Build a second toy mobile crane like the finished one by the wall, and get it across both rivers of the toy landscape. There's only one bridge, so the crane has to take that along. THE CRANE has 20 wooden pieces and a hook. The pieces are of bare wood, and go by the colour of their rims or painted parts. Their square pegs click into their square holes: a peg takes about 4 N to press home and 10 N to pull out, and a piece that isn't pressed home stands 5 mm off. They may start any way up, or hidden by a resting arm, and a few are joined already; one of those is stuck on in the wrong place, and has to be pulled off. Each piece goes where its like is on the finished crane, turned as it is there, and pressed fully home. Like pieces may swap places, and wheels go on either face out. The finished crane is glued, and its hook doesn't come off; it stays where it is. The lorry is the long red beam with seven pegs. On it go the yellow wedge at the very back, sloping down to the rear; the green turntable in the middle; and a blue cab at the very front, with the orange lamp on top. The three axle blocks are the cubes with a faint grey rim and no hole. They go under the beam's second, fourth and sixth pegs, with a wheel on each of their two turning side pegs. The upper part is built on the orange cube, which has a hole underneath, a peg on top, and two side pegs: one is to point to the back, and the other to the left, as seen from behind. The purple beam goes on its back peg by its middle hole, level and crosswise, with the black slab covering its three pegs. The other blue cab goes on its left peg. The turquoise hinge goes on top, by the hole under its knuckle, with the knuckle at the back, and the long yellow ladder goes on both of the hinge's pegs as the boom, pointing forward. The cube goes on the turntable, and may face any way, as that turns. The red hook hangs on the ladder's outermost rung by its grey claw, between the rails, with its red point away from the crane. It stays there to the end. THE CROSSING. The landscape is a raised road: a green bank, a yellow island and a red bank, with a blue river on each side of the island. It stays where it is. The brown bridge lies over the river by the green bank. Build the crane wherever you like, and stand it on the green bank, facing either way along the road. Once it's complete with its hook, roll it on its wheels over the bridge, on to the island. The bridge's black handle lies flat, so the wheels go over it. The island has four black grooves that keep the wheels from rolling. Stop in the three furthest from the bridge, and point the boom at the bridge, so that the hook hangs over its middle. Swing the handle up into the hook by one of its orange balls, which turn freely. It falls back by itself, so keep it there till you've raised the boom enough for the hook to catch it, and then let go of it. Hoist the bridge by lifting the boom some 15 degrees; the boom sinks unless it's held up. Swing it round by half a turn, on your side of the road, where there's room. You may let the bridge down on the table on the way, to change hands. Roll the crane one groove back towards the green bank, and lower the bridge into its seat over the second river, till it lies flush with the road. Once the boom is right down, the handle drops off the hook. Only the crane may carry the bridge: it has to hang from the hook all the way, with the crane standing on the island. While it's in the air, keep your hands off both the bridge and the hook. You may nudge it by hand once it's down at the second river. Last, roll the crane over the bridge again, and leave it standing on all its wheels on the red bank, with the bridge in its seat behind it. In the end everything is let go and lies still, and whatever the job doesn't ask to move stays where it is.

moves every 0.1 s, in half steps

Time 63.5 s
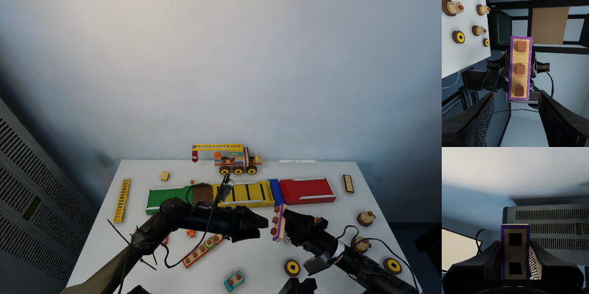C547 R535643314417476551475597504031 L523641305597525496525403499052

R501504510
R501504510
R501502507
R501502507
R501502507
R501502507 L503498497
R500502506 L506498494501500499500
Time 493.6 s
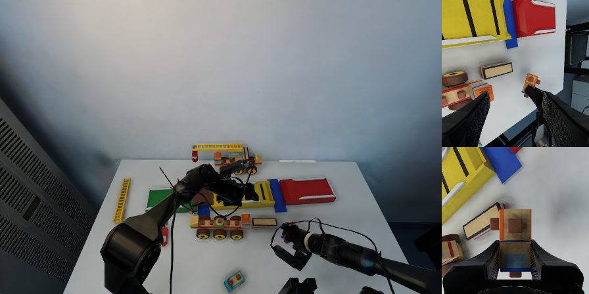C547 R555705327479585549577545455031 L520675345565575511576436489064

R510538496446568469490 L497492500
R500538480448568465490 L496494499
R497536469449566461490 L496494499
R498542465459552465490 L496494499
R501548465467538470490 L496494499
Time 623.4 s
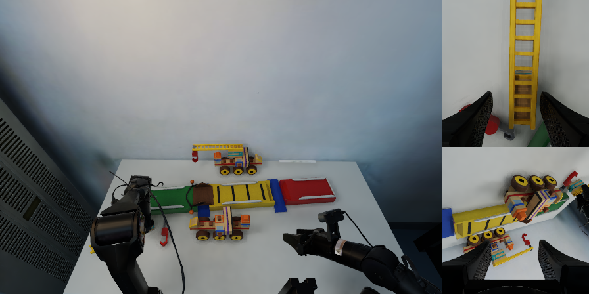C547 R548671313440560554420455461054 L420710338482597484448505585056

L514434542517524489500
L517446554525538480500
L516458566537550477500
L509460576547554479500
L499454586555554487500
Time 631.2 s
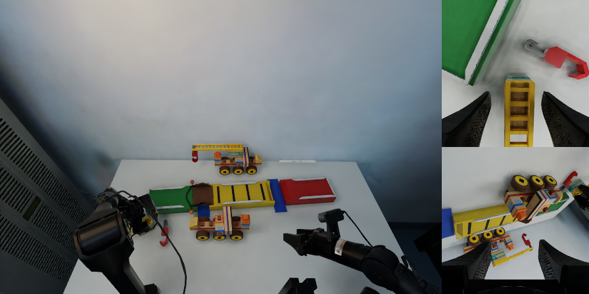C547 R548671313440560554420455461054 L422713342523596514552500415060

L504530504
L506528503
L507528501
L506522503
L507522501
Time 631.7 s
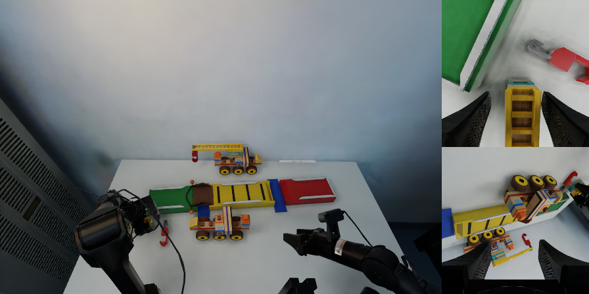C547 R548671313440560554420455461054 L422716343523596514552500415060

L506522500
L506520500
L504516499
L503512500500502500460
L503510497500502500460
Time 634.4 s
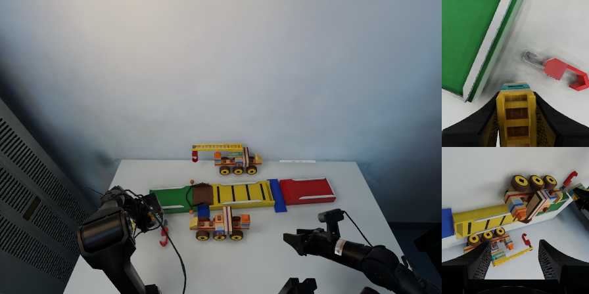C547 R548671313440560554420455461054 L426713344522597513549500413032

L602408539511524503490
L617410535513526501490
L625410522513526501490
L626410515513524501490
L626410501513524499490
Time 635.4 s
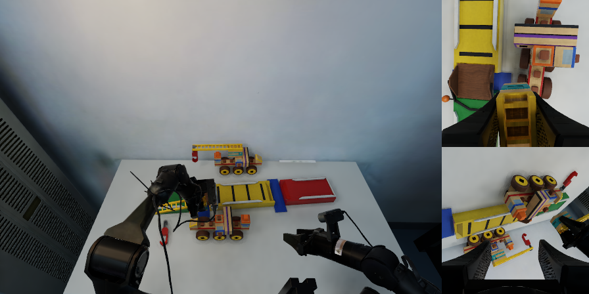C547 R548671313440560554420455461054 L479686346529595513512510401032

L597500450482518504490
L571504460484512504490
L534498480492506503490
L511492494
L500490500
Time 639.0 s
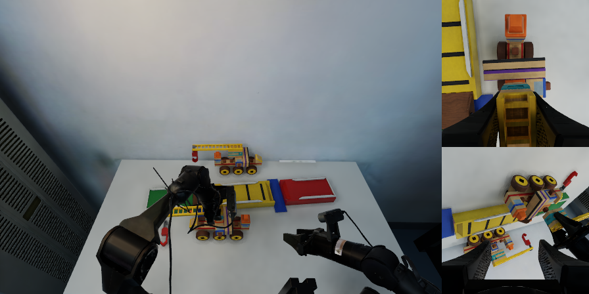C547 R548671313440560554420455461054 L493687338527596500500500400032

L500508500
L500508500
L501506501
L501504501
hold
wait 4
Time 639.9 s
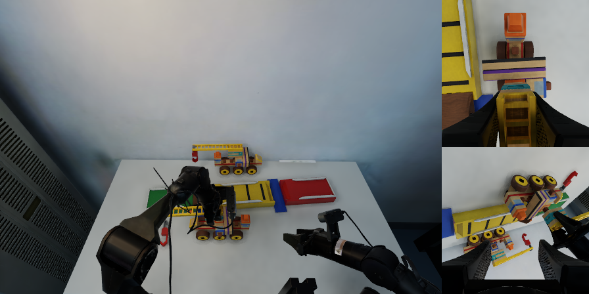C547 R548671313440560554420455461054 L493688338527596500500500400032

L501504501
L501504504500498500490
L500504503
hold
hold
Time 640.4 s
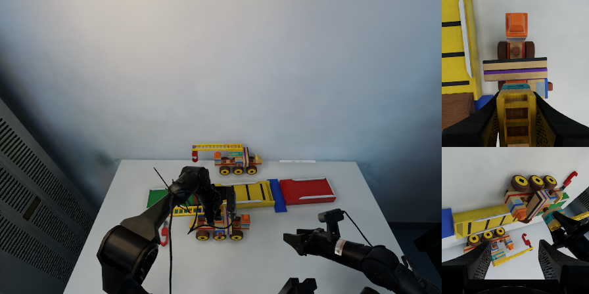C547 R548671313440560554420455461054 L493688339527596501500501400031

hold
hold
L500502500
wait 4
L501506499
L501512499
L501512499
L500508500
L497512497499502504490
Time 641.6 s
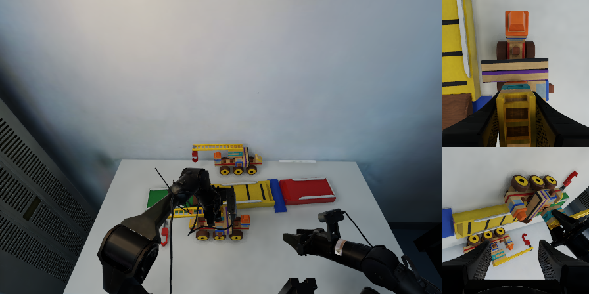C547 R548671313440560554420455461054 L493690338527596500501500400031

L494512494496502504490
L493512493494502506490
L491516492494502506490
L490518490494502506490
L491518492496502507490
L491516492494502506490
L491516492494502506490
L491516492494502506490
L491514492494502506490
L491514492494502506490
L491514492494502506490
L491514492497502506490
L491514492497502506490
L493512493496502504490
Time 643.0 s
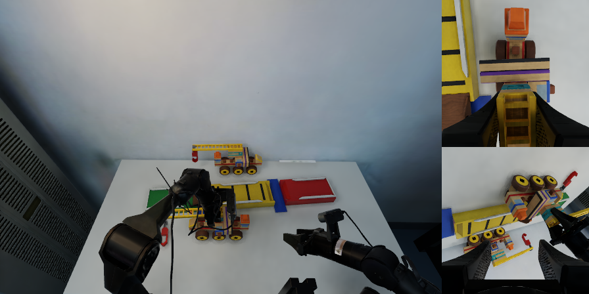C547 R548671313440560554420455461054 L493691338526596500501499400031

L493510493496502504490
L493510493496502504490
L493508493
L493508493
L493514490497502506490
L491520489496502507490
L490520490496502507490
L489524486496502507490
L486530486494500508490
L486530486494502508490
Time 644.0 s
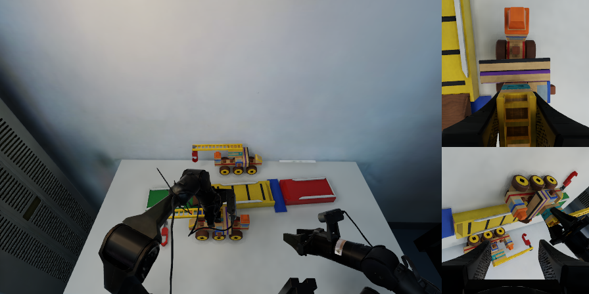C547 R548671313440560554420455461054 L493692338526596500501500400031

L484534484493502510490
L483538483493500510490
L484536484490502510490
L484534484487502510490
L484534484487502510490
L484536484487502510490
L484536484489502509490
L484536484489502509490
L486536483487502510490
L486536483487502510490
L486536483487502510490
L484536484489502509490
L487530487492502509490
L490524490493502507490
L494512494496500504490
L499500501499500501490
L499500501500500500522
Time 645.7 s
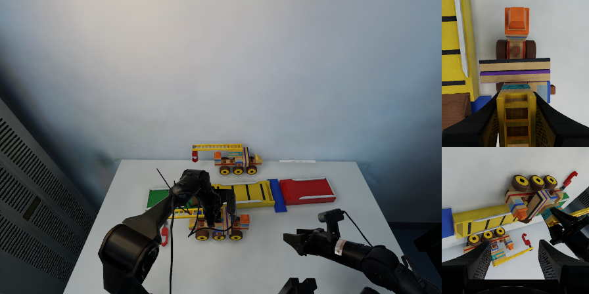C547 R548671313440560554420455461054 L493692338526596501501500400033

L499498501500500500522
L500498503500500500518
L500496500
L497484500
L494474500
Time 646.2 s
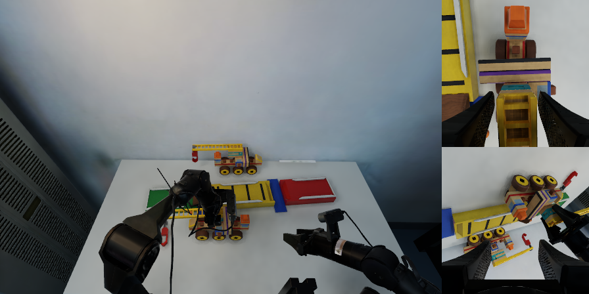C547 R548671313440560554420455461054 L493692338526597500501500400052

L492466503
L490456501
L493462501
L496472501
L496480501
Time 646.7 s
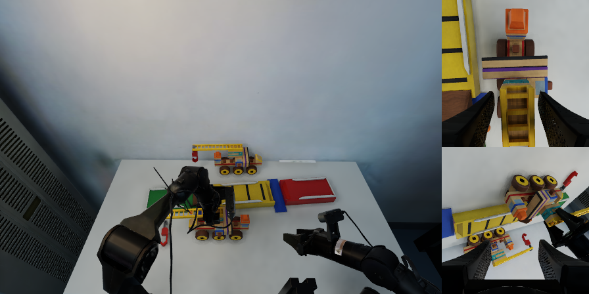C547 R548671313440560554420455461054 L492689338526597499501499400052

L496482501
L499482501
L499482501
L499482501
L499482501
L499482501
L499482501
L499484501
L499490501
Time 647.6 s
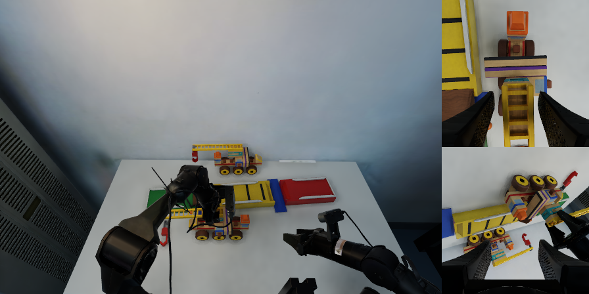C547 R548671313440560554420455461054 L492687339526596500501500400052

L500496500
hold
hold
L500480497508492500526
L500460494514484500526
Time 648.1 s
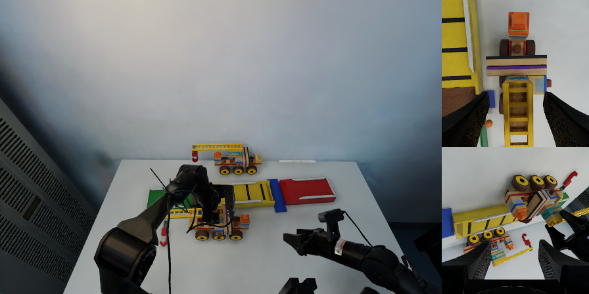C547 R548671313440560554420455461054 L492685339526596503504502400071

L500424489524466496513
L503400480533454490500
L500402477531446486500
L499416479528442483500
L499464484514442486500
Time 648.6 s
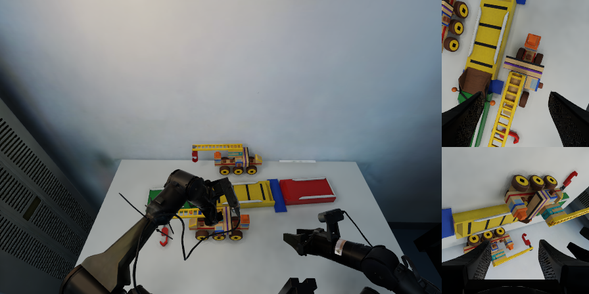C547 R548671313440560554420455461054 L491666334527591530537519409077

L500502492503440489500
L503526497497442492500
L504532499497442492500
L506530500499444490500
L506530500501446490500
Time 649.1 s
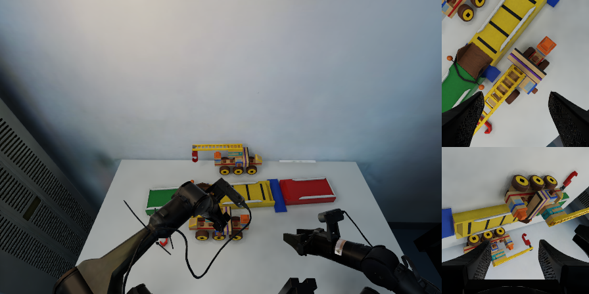C547 R548671313440560554420455461054 L491669332517591537571515432077

L508528500504448487500
L511526500506448486500
L514524500507450482500
L516522499508452480500
L518520499510454479500
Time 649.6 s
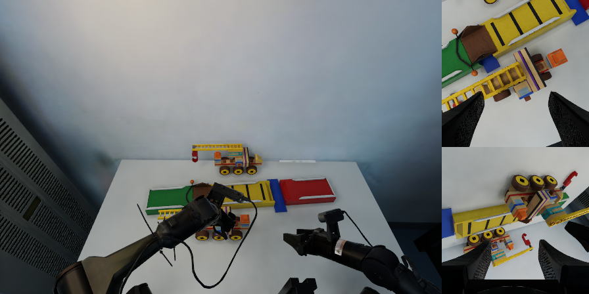C547 R548671313440560554420455461054 L492674330510589545593508463077

L520518497511454477500
L521516496511456475500
L524518496511460472500
L525518494511462472500
L527518493510464470500
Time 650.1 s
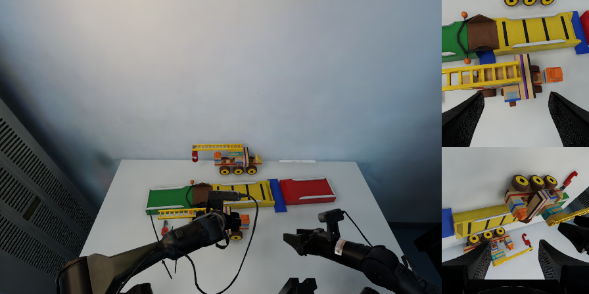C547 R548671313440560554420455461054 L495677329508584554600493495077

L523550491501474487500
L518582490494484506500
L511594491489494520500
L506588492489500523500
L506556494492502514500
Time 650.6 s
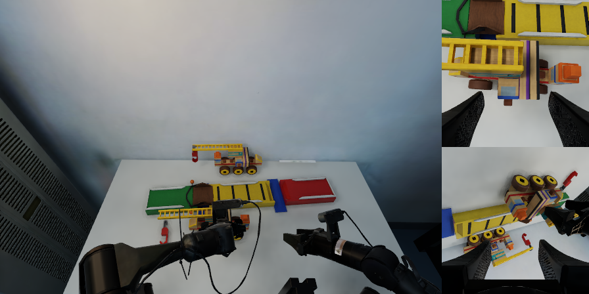C547 R548671313440560554420455461054 L496690328498586551600498508077

L506532494496504507500
L506516497
L506512497
L506512497
L506512497
L506512497
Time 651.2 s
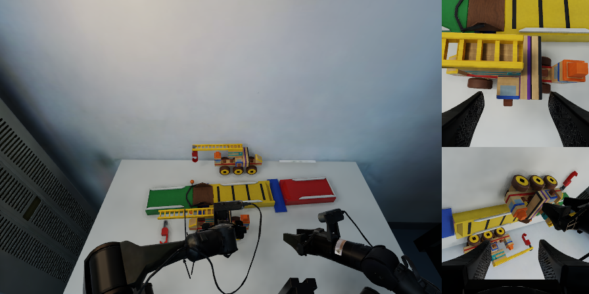C547 R548671313440560554420455461054 L497692327497587550600500507077

L506510497
L501506499
hold
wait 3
L500508503
L503512506
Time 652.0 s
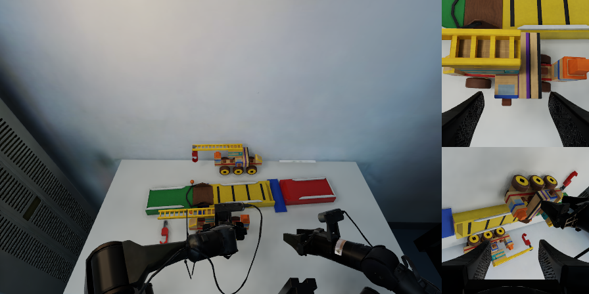C547 R548671313440560554420455461054 L497693327497587550600500506077

L503522511
L501528516
L500524514
L497522514
L496518513
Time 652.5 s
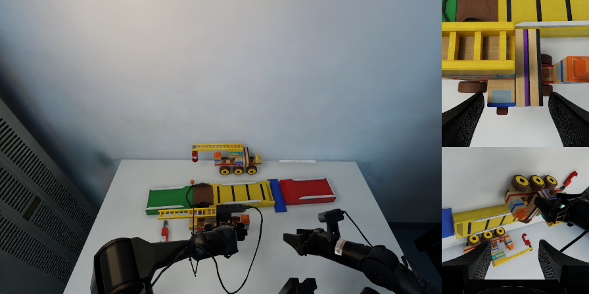C547 R548671313440560554420455461054 L498698329497587550600501504077

L496516513
L497516511
L499512510
L497512511
L496512510
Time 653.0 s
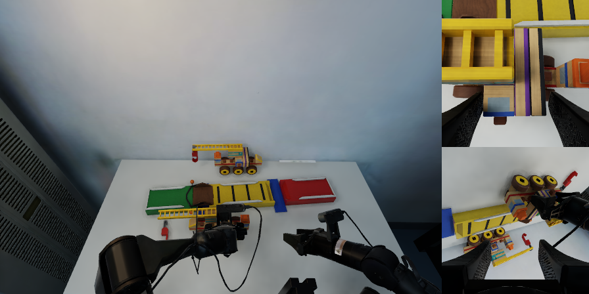C547 R548671313440560554420455461054 L498701331497587550600500504077

L496508507
L496504504
L496502504
L496502504
L496502504500498500460
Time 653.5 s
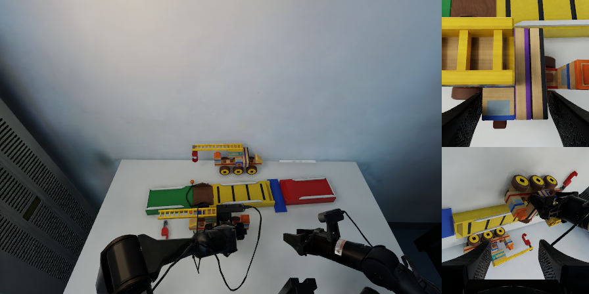C547 R548671313440560554420455461054 L498702331498587550600500504070

L496502504500498500460
L497502503500498500460
L497500503500498500460
L496500504500498500460
L496502504
L497502503
L497500503
L496500504
L496502504
L497502503
L497500503
L497500503
L496500504
L496500504
L497500503
L497500503
L496500504
L497500503
L497502503
L497500503
L496500504
L496500504
L497502503
L497500503
L497500503
L496500504
L497502503
L497502503
L497500503
L497498503
L497496503
L497488503
L499480501
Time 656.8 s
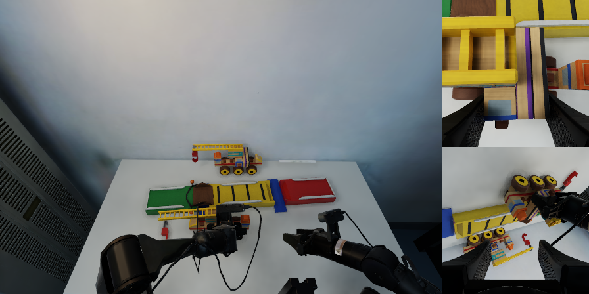C547 R548671313440560554420455461054 L498702331498587550600500504063

L499464501
L501448501
L497428506
L494414511
L484412518506500497490
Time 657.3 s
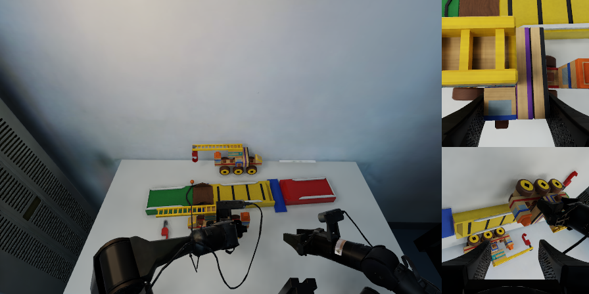C547 R548671313440560554420455461054 L497695331496588548600502504063

L473416524506498497490
L456428533506498497490
L446438540504498496490
L436450547504498496490
L431458550504498496490
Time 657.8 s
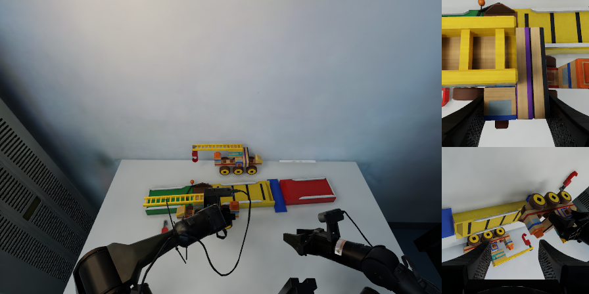C547 R548671313440560554420455461054 L486687337494588547600503506063

L455466537507498496490
L456470538508500494490
L452474543507500493490
L462472538507502493490
L456472541508502494490
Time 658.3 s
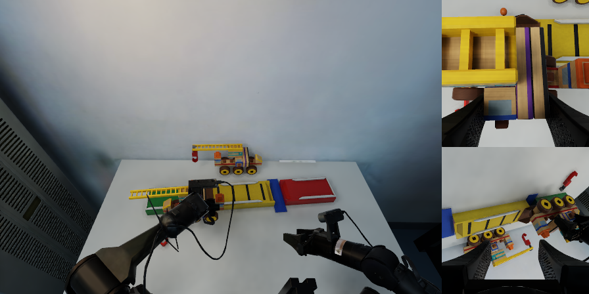C547 R548671313440560554420455461054 L474686343492589546600504509063

L449472545511502494490
L462470541513502493490
L456470544511502494490
L449470548511500494490
L461470543511500494490
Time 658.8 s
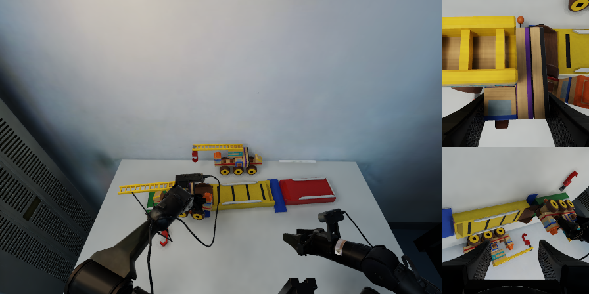C547 R548671313440560554420455461054 L463686349492589545599504510063

L458468548513502496490
L449468557514500494490
L462466552514502494490
L459464558516502496490
L458464560516500496490
